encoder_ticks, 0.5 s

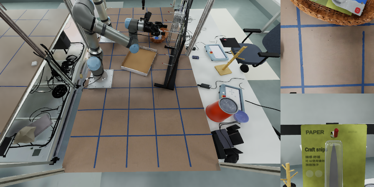R joints 95 -83 117 -214 -110 1, 632 -280 484, 96 -28 -2, -29 -96 -1, 88. L joints -74 -84 -94 -92 90 16, 469 371 354, 0 0 -100, 0 -100 0, 87. Camera 433 -1113 997, -1 48 -87, 100 -1 -1
3130,1109,3377,-385,795,2065,88,1210,1093,973,1005,3072,2229,87

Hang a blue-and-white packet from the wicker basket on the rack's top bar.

3199,852,3558,-206,729,2093,88,1210,1093,973,1005,3072,2229,87
